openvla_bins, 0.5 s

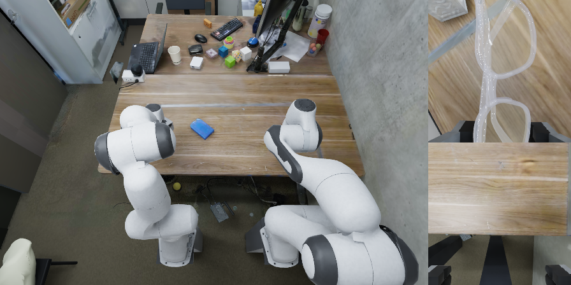R 315 9 998, 5 48 88, 100 -3 -4, 78. L -298 8 1248, -8 59 80, 58 -63 52, 42. Camera 1192, -2 -46 -89

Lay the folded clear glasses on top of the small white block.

128 128 128 128 128 128 255 69 127 127 111 114 117 129
